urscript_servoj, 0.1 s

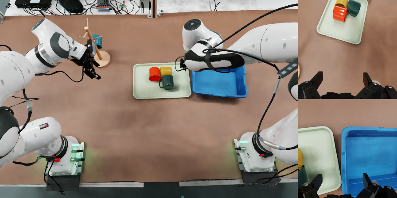R joints 47 13 -7 -123 -8 126 53, 417 -218 134, -3 -22 -98, -12 -97 22, 89. L joints 24 -22 -41 -148 -48 122 89, 373 313 210, -9 -43 -90, -95 -22 20, 89. Camera -116 36 1043, 37 1 -93, -2 -100 -2
servoj([0.8182, 0.2205, -0.1227, -2.1423, -0.1389, 2.1983, 0.9212]) # right
rq_move(0) # right
servoj([0.4142, -0.3762, -0.7170, -2.5862, -0.8426, 2.1351, 1.5523]) # left
rq_move(2) # left

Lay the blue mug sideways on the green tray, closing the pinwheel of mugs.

servoj([0.4959, -0.2515, -0.9056, -2.4076, -0.5065, 2.1932, 1.2212]) # left
rq_move(1) # left
